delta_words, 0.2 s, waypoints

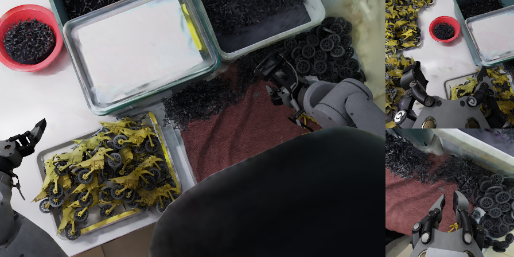R 211 868 249, -38 82 42, 70 -4 71, 19. L -394 732 124, -10 56 82, 99 1 11, 121. Camera 944, 0 99 15, 100 0 0

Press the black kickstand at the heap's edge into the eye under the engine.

R right 24 up 3 away 1 tipnear 4 close 1
